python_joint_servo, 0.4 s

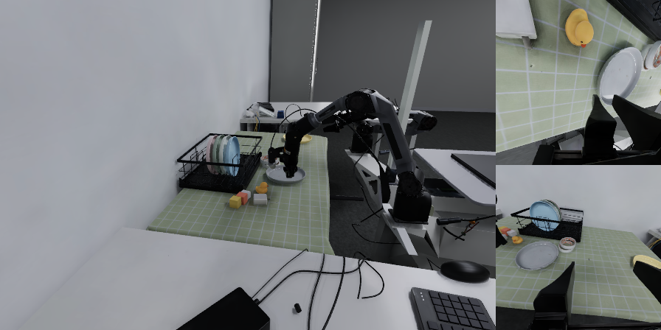R joints -2 1 1 -8 23 1, 173 -319 196, 93 -7 -37, -4 -99 10, 100. L joints -25 120 -78 -33 43 -11, 353 24 83, 1 -44 -90, 5 -90 44, 28. Camera 404 1121 576, 10 -92 -39, -99 -11 0
right.servo_j([-0.036, 0.015, 0.025, -0.132, 0.409, 0.022])
right.gripper.move(0.100)
left.servo_j([-0.438, 2.087, -1.362, -0.583, 0.758, -0.189])
left.gripper.move(0.028)

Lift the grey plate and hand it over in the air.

left.servo_j([-0.443, 2.091, -1.369, -0.598, 0.758, -0.184])
